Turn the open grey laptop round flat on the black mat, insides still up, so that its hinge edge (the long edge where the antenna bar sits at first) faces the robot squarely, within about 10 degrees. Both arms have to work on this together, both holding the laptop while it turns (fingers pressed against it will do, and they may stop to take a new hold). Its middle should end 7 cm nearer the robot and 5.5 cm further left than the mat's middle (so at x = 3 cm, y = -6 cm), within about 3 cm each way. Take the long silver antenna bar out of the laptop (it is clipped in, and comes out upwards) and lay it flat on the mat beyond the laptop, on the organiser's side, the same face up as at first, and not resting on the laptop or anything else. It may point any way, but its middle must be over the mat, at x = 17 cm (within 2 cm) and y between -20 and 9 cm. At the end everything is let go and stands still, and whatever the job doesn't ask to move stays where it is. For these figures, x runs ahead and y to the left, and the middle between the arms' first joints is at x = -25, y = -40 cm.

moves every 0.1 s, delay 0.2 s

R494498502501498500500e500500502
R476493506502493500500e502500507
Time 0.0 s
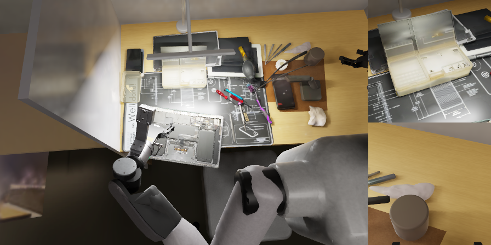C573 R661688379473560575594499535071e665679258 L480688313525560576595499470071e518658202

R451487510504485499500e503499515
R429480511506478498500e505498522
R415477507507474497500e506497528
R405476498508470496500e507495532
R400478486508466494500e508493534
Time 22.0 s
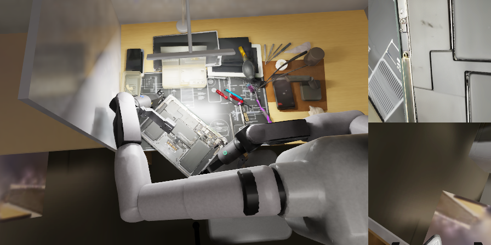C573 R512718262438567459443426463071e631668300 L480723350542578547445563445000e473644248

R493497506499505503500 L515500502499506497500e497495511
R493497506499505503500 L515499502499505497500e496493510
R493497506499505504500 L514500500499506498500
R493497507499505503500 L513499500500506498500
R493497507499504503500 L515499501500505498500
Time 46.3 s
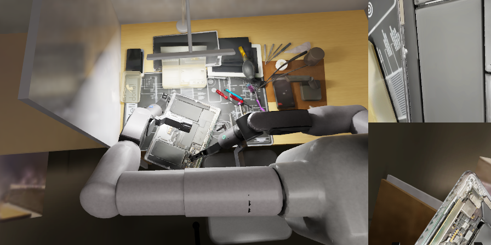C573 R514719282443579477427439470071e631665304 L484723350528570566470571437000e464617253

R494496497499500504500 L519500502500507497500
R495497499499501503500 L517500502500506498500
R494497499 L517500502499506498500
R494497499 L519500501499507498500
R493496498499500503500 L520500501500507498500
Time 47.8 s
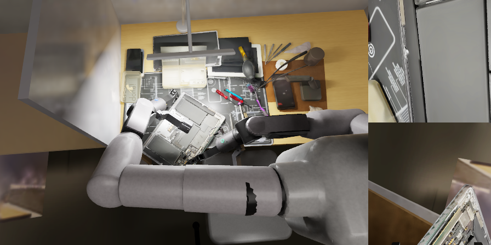C573 R509719277436572473434430473071e631667302 L494723352543570557456572446000e465621257

R495497505499501504500 L516501500499506498500
R495496505499501504500 L517501500499506498500
R495496506499501504500 L519500500499506498500
R495496506499501504500 L519500499499507498500
R495497507500502504500 L517500499499506498500
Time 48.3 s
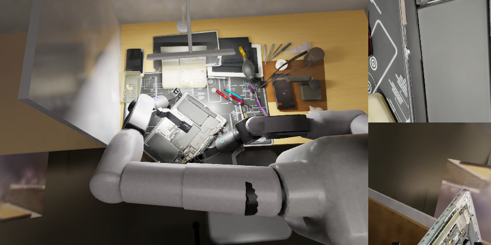C573 R507718276431566470439425474071e632668302 L499723353548570553452572449000e465623259

R495497508500502503500 L515500499500506498500
R495497508500503502500 L516500499500506498500
R494497508500504502500 L516500499499506499500
R493497508500504503500 L518500499499506499500
R493497508500504503500 L518500498499506498500
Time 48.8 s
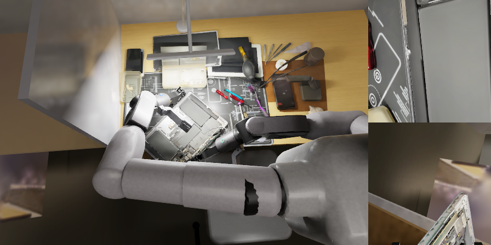C573 R506718277429564471441423476071e632668301 L501723354551570551448572453000e466625261

R493497508500504502500 L516500498499506498500
R493497508500504502500 L516500498499507498500
R493497508500505503500 L517500498499507498500
R493497508500505503500 L517500497499506498500
R494497509500504502500 L515500497499506499500
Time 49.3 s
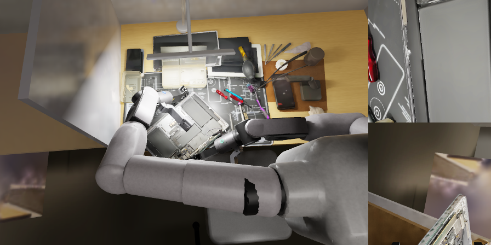C573 R503718277426561473442421480071e632669299 L506723355555569546445572457000e467626264

R493497509500504502500 L516501497499507499500
R491496509500505503500 L519501497499508498500
R491496509500506503500 L520500496498508498500
R491497510500506503500 L518500496498508499500
R490496511500506504500 L519501496499510499500e504510506
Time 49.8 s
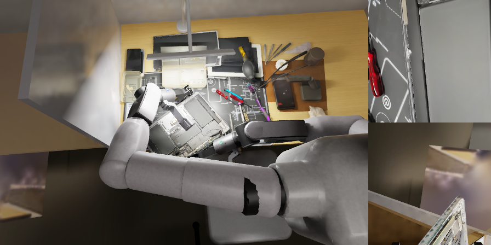C573 R501717278423559477443419483071e631670298 L510723355559569541441572463000e468628267

R489496512500506504500 L522501495499511498500e505511508
R489496512500507504500 L522501494498510498500
R488496513500508504500 L521502493498511499500
R492497512500506503500 L516501494499508499500
R492496512500505504500 L514502494498508499500
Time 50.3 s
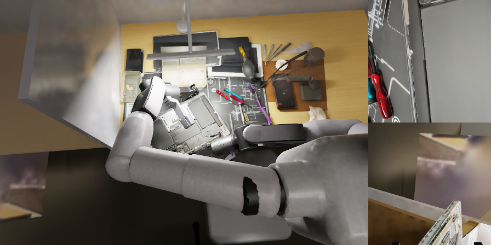C573 R496717280418554483447416489071e631672295 L518723355565569530436572473000e470632271

R490496513500507506500 L518502492498511499500
R492497513500506504500 L515502493498508499500
R493497513500505504500e499500500 L513502492498507500500
R491496514500506506500 L515502491499510500500
R494498513500506505500 L515502491498508499500
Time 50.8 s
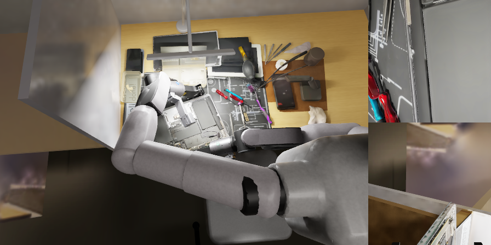C573 R493716282413547488453412494071e630673292 L523722354569569521433572482000e472633275

R495499513500506505500 L511502492498507500500
R494497513500506506500 L511502491498508500500
R494498514501506506500 L513502491498508500500
R494498514501505505500 L512502491498508500500
R495498513500505504500 L510502491498508500500e504496512
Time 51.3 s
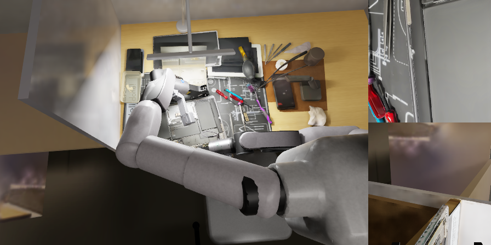C573 R490716284408539493461408497071e630674290 L528722353571569514432572489000e474634279

R495498513500505504500 L510502491498507500500e503495511
R496498513501505504500 L508502492498506500500
R497499513501504503500 L506502493498504500500
R498499512500503503500 L506502493498504500500
R498499512500503504500 L506502492499505500500
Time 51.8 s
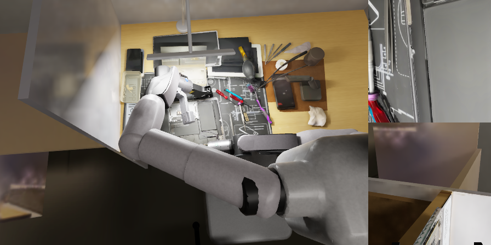C573 R488715286406533497467406499071e629675288 L531722351572569506431572496000e475633283

R498499512501503503500 L506502492498505500500
R500501510 L504502494498502500500e501494507
R501501509501502499500 L502502497e500493506
R502501508 L500502498498500501500
R502501507500501498500 L499502499
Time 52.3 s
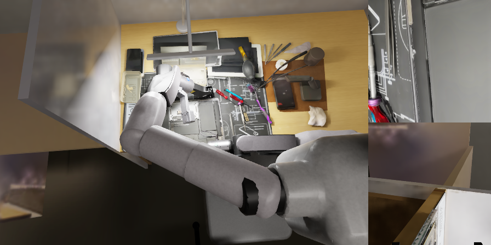C573 R487715286405530498470405500071e628675287 L532722351572569504431573498000e476633285

R503502506 L499502501499499501500
R503502505501501498500 L498501502
R503502503501501497500 L499500503500498500500
R503502502 L498500504
R503503501500501498500 L498500504500498500500e500494504
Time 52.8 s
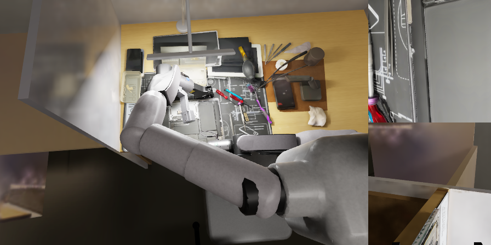C573 R488715286406533498467406500071e629675288 L532723351572570505431572495000e476632286

R503503501 L498500504e500494505
R503503501 L499500503
R502503501 L499500502
R502502501
R502502501
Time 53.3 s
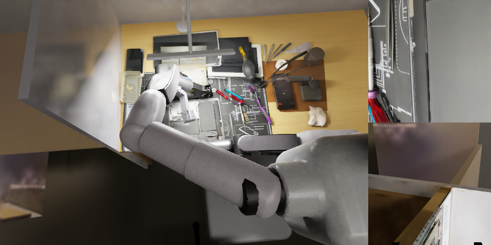C573 R488715286406535499465406500071e630675288 L531723352572569506431572493000e476630286

R502503501
R501502501
R501502501
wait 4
R506499500 L500494498501500500518
R511496501 L500489496501500500518
R513493500 L500485495500500499514
R511492500 L499486494
R510492499 L500488493
R510492499499500500500 L500492489500499500500
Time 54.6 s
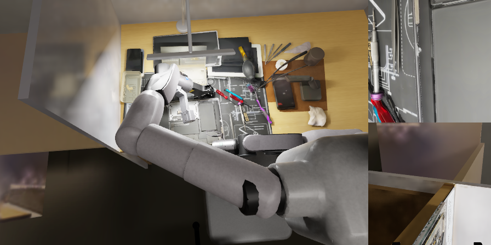C573 R494715287407536499464407500070e635676289 L531719350571570506431572494018e473628283

R510491500 L499494487
R510491500498500501500 L499494486500498499500
R510492499 L499495485
R510492499498500501500 L499496484e494490489
R510492498 L500496485499499500500e494490490
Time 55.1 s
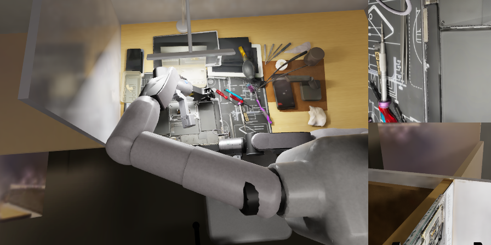C573 R499712288407536499464407502070e641676289 L530716344571570508430571493018e470625277

R508493498499500500500 L500496489
R508494498496501500500 L497496490499496500500
R509493499494502500500 L494497489498493501500
R510494500494502500500 L493498485497492501500
R510493500493502500500 L495498484497493501500
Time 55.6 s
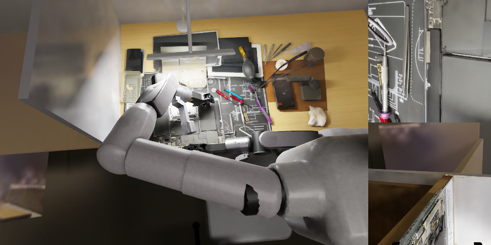C573 R505710288407537499463407509070e646676289 L528715338569572510430570487018e467621271

R508495499494502500500 L496499487497495501500
R507494499494502500500 L495499489497493501500
R509494499493503500500 L493499488497491501500
R510493501492503500500 L492499486496491502500
R508495499493502499500 L494499489497493501500
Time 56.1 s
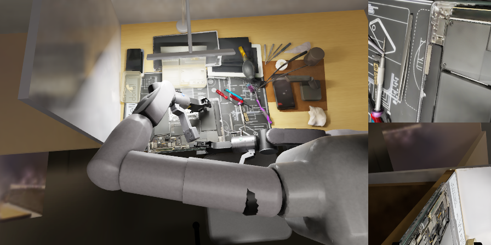C573 R511709289408538500463410523070e652677287 L524715332564575517430566472018e465617262

R507494500493503500500 L494498489497492501500
R508494500492503500500 L492499488496490502500
R510495500491503499500e509499499 L492499486496490502500
R506495500494502500500 L495499490497493501500
R505495501494502500500 L495499490497493501500
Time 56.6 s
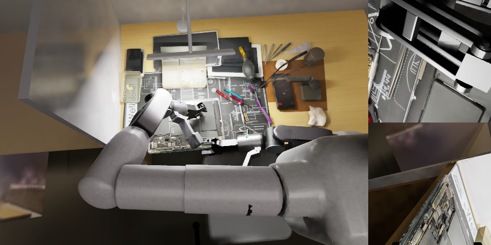C573 R515708290409541499462416538070e656677285 L519715327558579522433561458018e464613254

R507494501492503500500 L493498490497491502500
R509494501491504500500 L491499487496489502500
R505496499494502500500 L496499492497493501500
R505496500494502500500 L496499491497494501500
R507495500492503500500 L493499491497491502500
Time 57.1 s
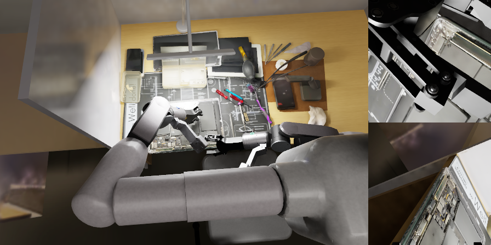C573 R519707291409542499463421549070e660677283 L516715324552582525437556446018e464610247

R509495501491504499500 L491499488496489502500
R509495501490504499500 L492499488496489502500
R508494502490504500500 L491499488496489503500
R508495502491504500500 L492499489496489502500
R508495501491504499500 L492499489496489502500
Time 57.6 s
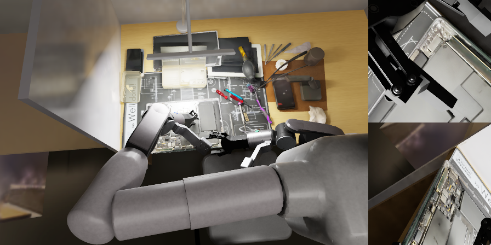C573 R524706293410544498466432564070e663677280 L510715319542586529446549432018e464607241

R508495501490504499500 L491499488495489503500
R507494501490504500500 L492499489496489502500
R508495501491504500500 L492499490497489502500
R508495501491503500500 L491500488496489502500
R508495501490503499500 L492499488496489502500
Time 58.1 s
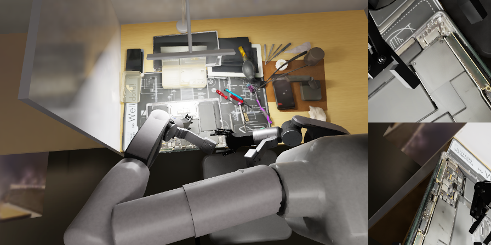C573 R529705294411545497470445578070e666677277 L505714315531590530459542419018e466603235

R508495502490504499500 L491499489496489502500e503490495
R507495502491504500500 L492499488496489502500e502490496
R508496502491504500500 L491500488496490503500
R508495501491504499500 L492500489496490503500
R507495501491504499500 L491499490496490502500
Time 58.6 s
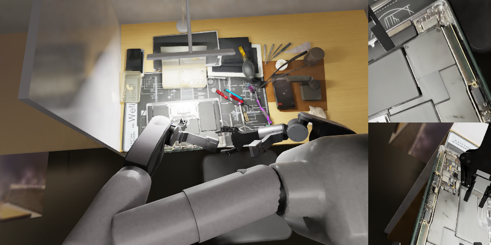C573 R534705296412547495475461589070e669677274 L499715309520594529475533409018e467600231

R507494501491504500500 L491499489496489502500
R504496501494502500500 L495500493498493502500
R504496501495502500500 L497500492498494501500
R505495501493503500500 L493501489497491502500
R507495501491503500500 L491501488496490502500
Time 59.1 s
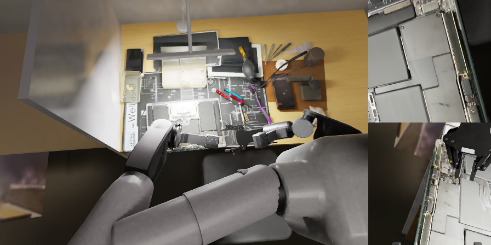C573 R538704297413548494480476595070e671676272 L494715304511596526490527404018e468598228

R505496501494502500500 L495500491497494501500
R504496501496502500500 L495500493498495501500
R503496500495502500500 L494501491498494501500
R503496500495502500500 L494502491498494501500
R503496500496502500500 L495502491498494501500
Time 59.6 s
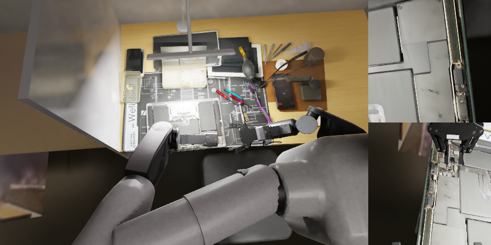C573 R541703298413549492484487598070e672676270 L490715300505597522501522403018e469596227

R502496500496502500500 L496501492498495501500e500494502
R502496500496501501500 L497501493498496501500e500494503
R501496500497501501500 L497501495499497501500
R501497500 L498501496
R500496499499500501500 L499502496
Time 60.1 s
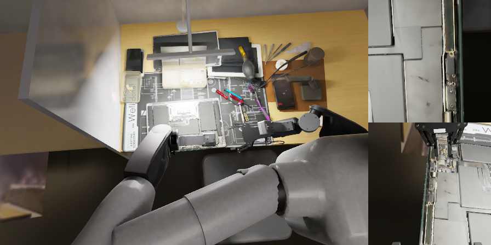C573 R543703298413549492487494599070e672676269 L488716297501598520508520402018e469595227

R499496499499500501500 L499502495
R499497499499501500500 L498502495
R499497499 L497502495
R499495499499500501500 L498502496
R500497500 L498502496
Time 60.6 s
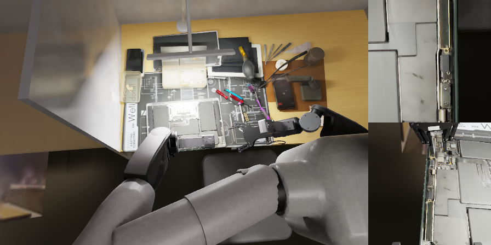C573 R543703298413549492488495599070e673676268 L487717295501598520508520402018e470594227

R500498500498501500500 L498502496
R500499500 L498502496
R500499500 L498502496
R500498500498500500500 L498502496
R501498500 L498502496
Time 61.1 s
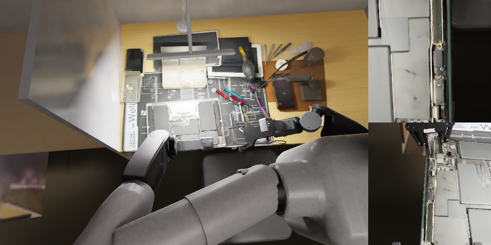C573 R544702299413549491489497599070e673676268 L486718293501598520508520402018e470594226

R501499501499501500500 L498502496
L498501496e500495504
L499501498e500495504
hold
hold
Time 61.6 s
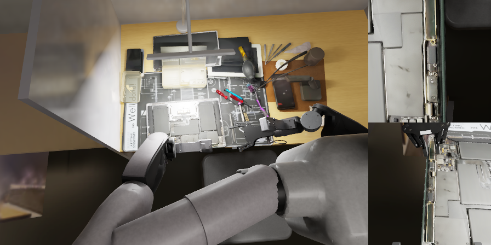C573 R544702299413549491489499599070e673676268 L485719292501598519508519402018e470593227

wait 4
L502500500
L503500501
L503502501
L502503500
L501504499
L500504498
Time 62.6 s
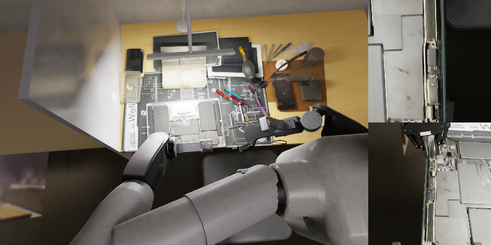C573 R544702299413549491489499599070e673676268 L486719293501598520508520402018e469593228

L499504499
L499504499
L500503499
L500502498
L499502498
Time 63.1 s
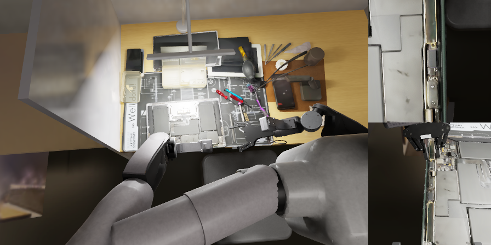C573 R544702299413549491489499599070e673676268 L486721292501598520509520402018e469594229

L499502499
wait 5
L500502499
L500502499
L500502499
L500502499
L500502499
L500502499
L500502499
L500502499
L500502499
L500502499
L500502499
L500502499499500500493
L500503499499500500493
L500503498499500500491
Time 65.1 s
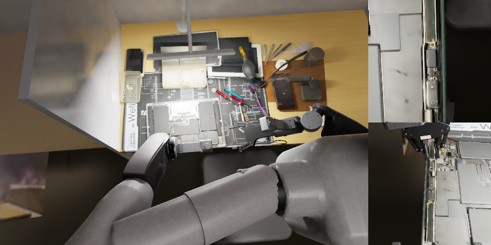C573 R544702299413549491489499599070e673676268 L486721293501598520509520402014e469594229

L500502497499500500495
L500502497499500499495
L501502497499500499495
L500502497
L500502497
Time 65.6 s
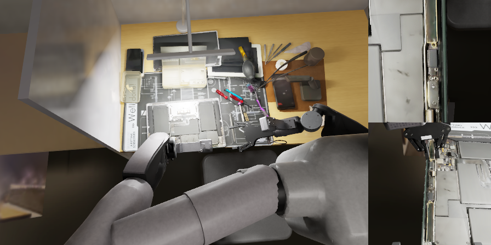C573 R544702299413549491489499599070e673676268 L486721293501598520508520402014e469594229

L500502498
L500502498
L500502498
L500500499500500500492
L500500499500500500495
L500500499500500500495
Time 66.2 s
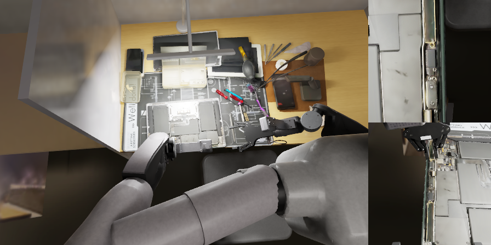C573 R544702299413549491489499599070e673676268 L486722292502598519509519402010e469594229

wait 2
L500499499
L500498499
L500497499
L500496499
L500495499
L500495499
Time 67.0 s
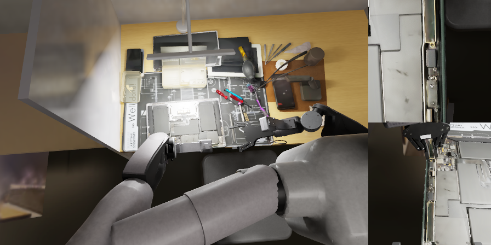C573 R544702299413549491489499599070e673676268 L486720292502598520509519402010e469593228

L500494500
L500492501
L499489510
L498487520
L498490524
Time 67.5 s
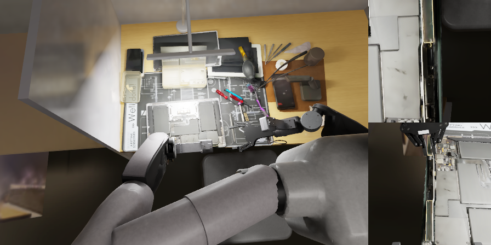C573 R544702299413549491489499599070e673676268 L486718292502598518509518402010e470593227

L498495521
L498497519
L498497519e495504511
L498497519e496504511
L498498516
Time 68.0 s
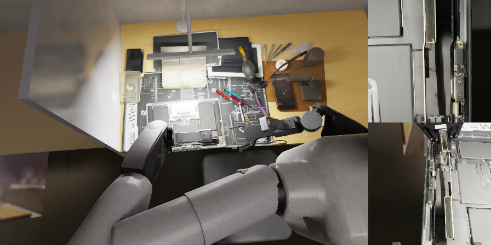C573 R544702299413549491489499599070e673676268 L485715302502598519509519402010e468595230

L498499510
L498499512
L498498516
L498497519
L498498519
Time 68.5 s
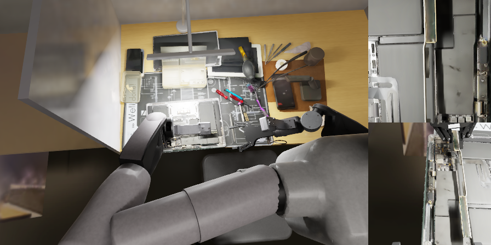C573 R544702299413549491489499599070e673676268 L484715307502598518508518402010e467598234

L498498519
L499498519
L499498513
L499498513
L498498516
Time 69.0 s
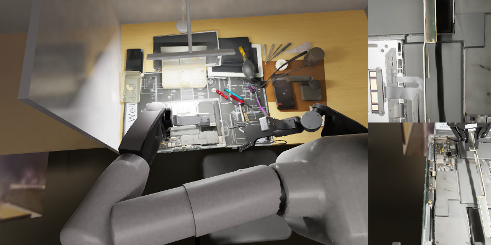C573 R544702299413549491489499599070e673676268 L484715314502598519508518402010e465602238

L498498519
L499498519
L499498519
L499498519
L499498513
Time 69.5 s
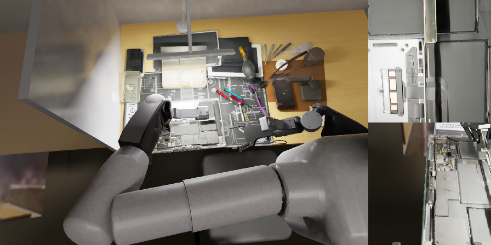C573 R544702299413549491489499599070e673676268 L483715321502598519508518402010e464605242

L499498513
L498498515
L498497519
L498498519
L499498519
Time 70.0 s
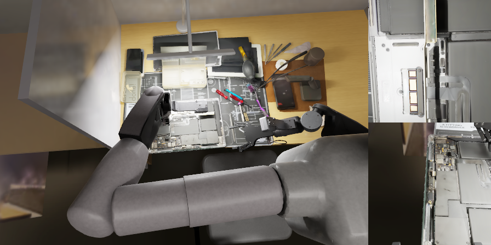C573 R544702299413549491489499599070e673676268 L482715327502598518508518402010e464608246

L499498519
L499497513
L498498513
L498499516
L499499519
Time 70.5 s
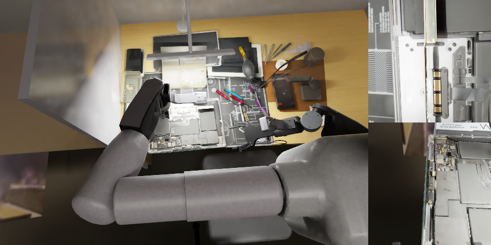C573 R544702299413549491489499599070e673676268 L482715332502598518509518402010e464611250

L499498519
L498498518
L498498519
L499498513
L500499513
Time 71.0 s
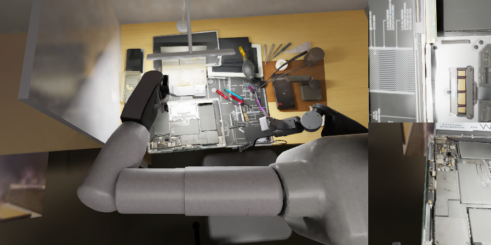C573 R544702299413549491489499599070e673676268 L481716340501598519509518402010e464615255

L499501514
L499501515
L499500514
L500500513
L500499512
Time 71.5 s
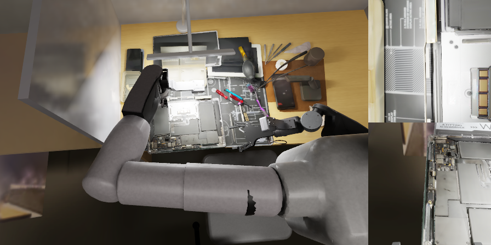C573 R544702299413549491489499599070e673676268 L480717345501598519509518402010e464617259

L500499511e502509504
L499499511e502509504
L501502507
L500502506
L500502505
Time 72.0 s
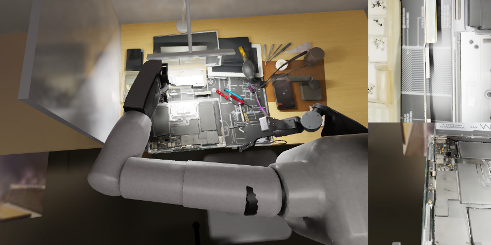C573 R544702299413549491489499599070e673676268 L480717349501598519508519402010e465620262

L500503504
L500503503
L500504502
L500504502
L501504502
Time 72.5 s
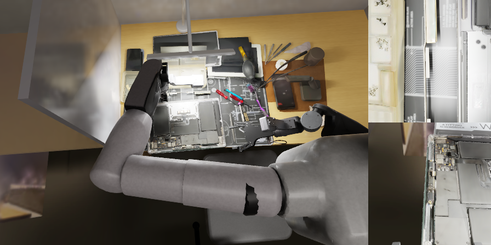C573 R544702299413549491489499599070e673676268 L480719350501598519509519402010e465621263

L501504502
L500505502
L500505502
L500504502
L500504502
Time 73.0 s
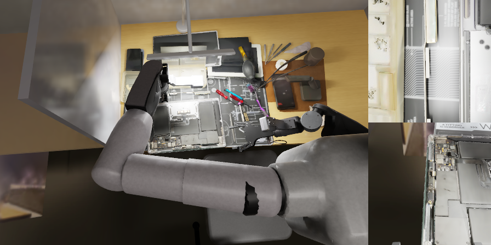C573 R544702299413549491489499599070e673676268 L480721351501598519509519402010e466622264

L500503501
L500502501
hold
hold
hold
